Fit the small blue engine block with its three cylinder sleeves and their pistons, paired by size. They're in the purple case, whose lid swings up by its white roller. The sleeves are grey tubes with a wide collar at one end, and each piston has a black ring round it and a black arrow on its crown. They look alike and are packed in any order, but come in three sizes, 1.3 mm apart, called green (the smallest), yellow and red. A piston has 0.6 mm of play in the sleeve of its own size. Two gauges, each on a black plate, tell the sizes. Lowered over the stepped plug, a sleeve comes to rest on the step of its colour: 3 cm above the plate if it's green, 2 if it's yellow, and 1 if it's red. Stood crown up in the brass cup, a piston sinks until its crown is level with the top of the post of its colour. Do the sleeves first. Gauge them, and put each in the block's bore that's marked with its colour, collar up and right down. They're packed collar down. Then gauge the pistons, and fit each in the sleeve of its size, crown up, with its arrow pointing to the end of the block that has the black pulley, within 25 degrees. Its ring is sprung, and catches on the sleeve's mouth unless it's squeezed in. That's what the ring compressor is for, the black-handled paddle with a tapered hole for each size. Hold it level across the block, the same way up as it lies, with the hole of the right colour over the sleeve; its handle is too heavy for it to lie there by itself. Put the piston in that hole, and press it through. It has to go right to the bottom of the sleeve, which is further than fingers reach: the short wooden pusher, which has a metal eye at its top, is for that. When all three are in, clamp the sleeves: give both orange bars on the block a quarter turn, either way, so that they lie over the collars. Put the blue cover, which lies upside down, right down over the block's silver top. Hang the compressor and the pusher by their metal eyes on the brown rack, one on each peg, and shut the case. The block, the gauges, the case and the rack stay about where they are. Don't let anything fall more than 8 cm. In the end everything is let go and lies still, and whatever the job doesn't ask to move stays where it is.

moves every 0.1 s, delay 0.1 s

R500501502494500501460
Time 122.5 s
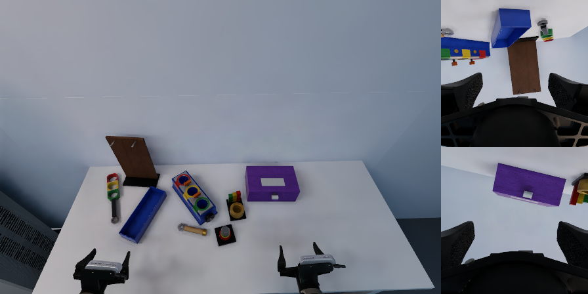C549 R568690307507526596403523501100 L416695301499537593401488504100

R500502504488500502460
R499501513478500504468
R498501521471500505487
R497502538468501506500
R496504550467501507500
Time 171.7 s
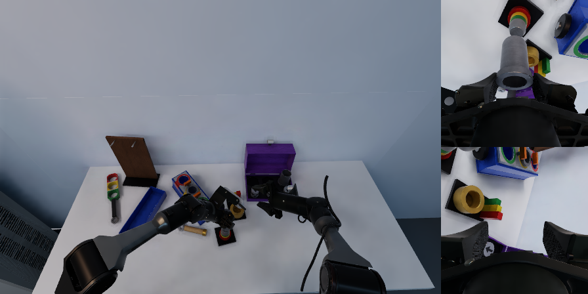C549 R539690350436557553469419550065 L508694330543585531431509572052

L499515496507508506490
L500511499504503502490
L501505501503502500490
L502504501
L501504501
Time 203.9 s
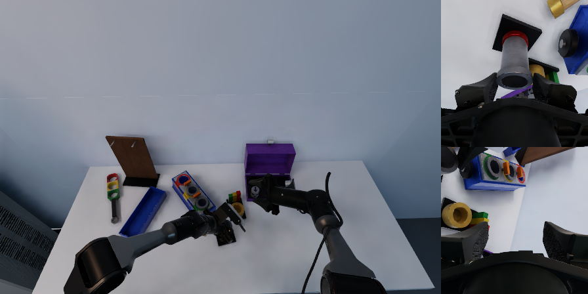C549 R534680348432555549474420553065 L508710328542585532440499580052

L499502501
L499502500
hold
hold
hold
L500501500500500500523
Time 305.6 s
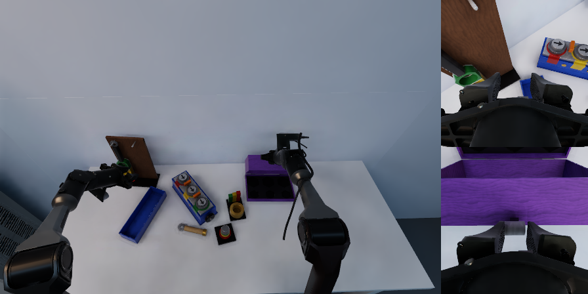C549 R562682394503575566400501502026 L418681370538568563580510441045

R497535448490499500500 L558540455489532516500
R497542452490499500500 L557540456489534516500
R497547456489500500500 L555540456490535516500
R497552461489500500500 L552542458490535516500
R497555466490500500500 L550544458490535516500
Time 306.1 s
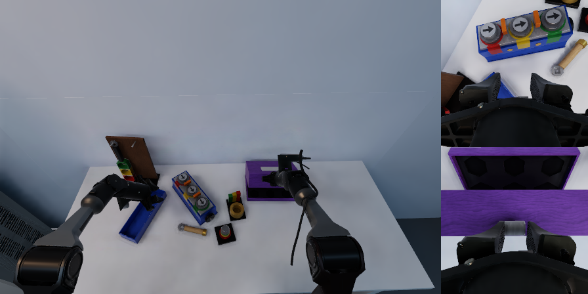C549 R562695374503582557400502502026 L445695355545583533543513410045

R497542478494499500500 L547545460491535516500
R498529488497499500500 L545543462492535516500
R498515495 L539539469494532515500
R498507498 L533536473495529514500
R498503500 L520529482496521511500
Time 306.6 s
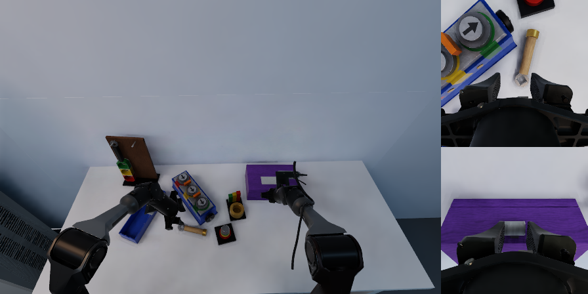C549 R562709366503586551400502502026 L467713340536593503495505400045

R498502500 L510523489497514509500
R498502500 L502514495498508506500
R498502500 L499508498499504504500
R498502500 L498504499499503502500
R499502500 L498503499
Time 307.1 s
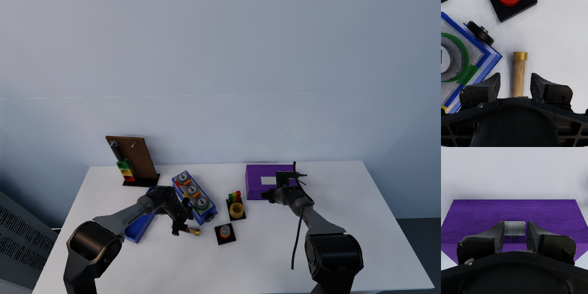C549 R562709366503586551400502502026 L472719336529596495480501402045

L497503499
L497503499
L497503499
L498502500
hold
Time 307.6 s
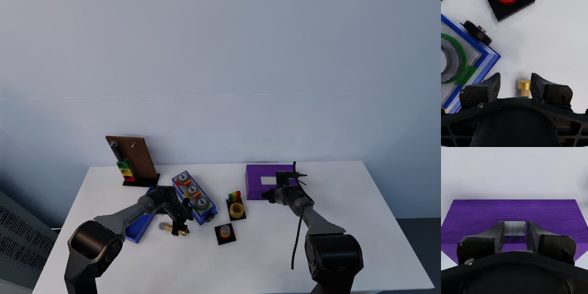C549 R562709366503586551400502502026 L472720336528596493478500402045

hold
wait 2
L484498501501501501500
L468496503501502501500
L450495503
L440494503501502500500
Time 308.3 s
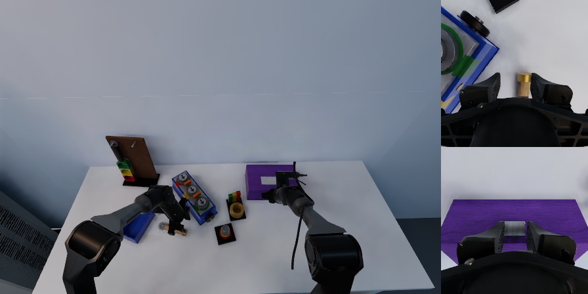C549 R562709366503586551400502502026 L467720337527596493476500403045

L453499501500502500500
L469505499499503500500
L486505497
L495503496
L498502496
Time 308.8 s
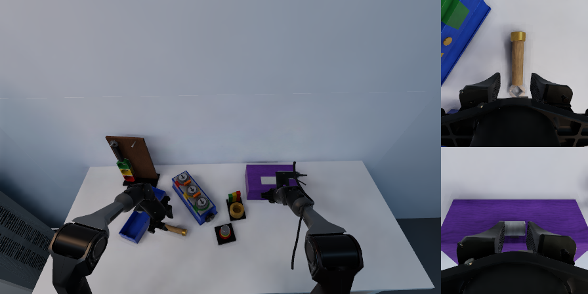C549 R562709366503586551400502502026 L451720338526596493473501404045

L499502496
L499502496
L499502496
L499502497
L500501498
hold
